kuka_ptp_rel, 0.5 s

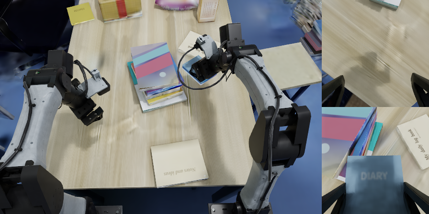R joints 6 113 99 -44 -20 -24, 490 -141 164, 47 40 -79, 60 -80 -4, 81. L joints 3 90 83 -69 10 53, 329 239 176, 25 -16 -96, -77 -63 -9, 97. Camera -35 9 842, 47 0 -88, -2 -100 -1

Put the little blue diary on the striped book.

R: PTP_REL {A1 10.15, A2 6.39, A3 11.93, A4 -2.42, A5 11.31, A6 13.79}
R: GRIP(40.3)
L: GRIP(98.0)
